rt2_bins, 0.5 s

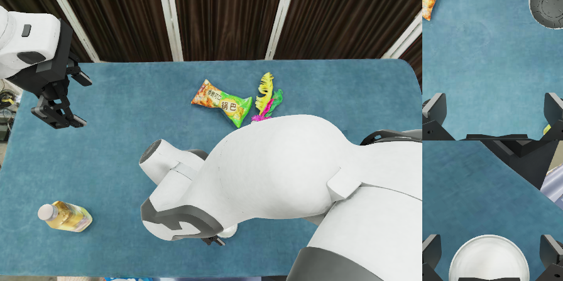R 206 -49 63, -42 -57 -71, -80 59 0, 85. L 416 260 375, 1 -26 -97, -100 -6 0, 85. Camera 148 -6 864, 36 2 -93, 2 -100 -2

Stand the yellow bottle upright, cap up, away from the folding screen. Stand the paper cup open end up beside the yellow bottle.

0 129 127 128 128 128 128 10 128 128 128 128 128 128 0
